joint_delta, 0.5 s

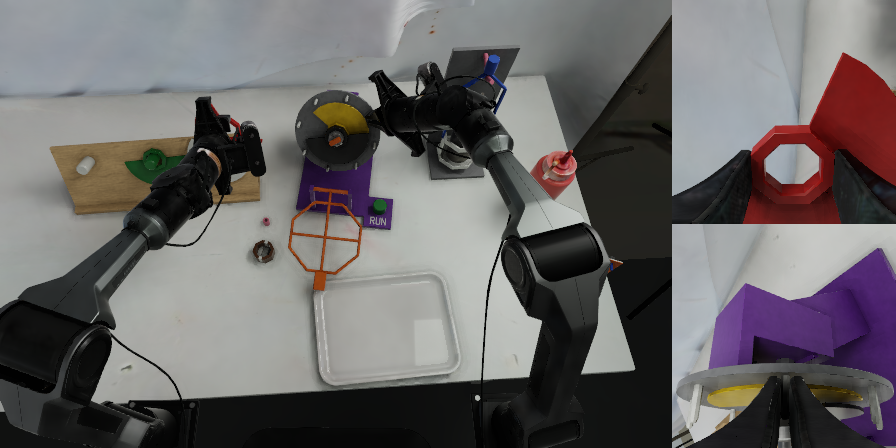R joints 16 121 -102 34 42 39, 525 -85 184, 49 51 -70, -49 -50 -71, 5. L joints -19 100 -66 64 12 11, 481 181 206, 84 -7 -54, -55 -7 -83, 42. Camera -5 -8 871, 42 0 -91, -2 -100 -1

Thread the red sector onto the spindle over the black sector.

R501502494501509502495 L398532451491589535489
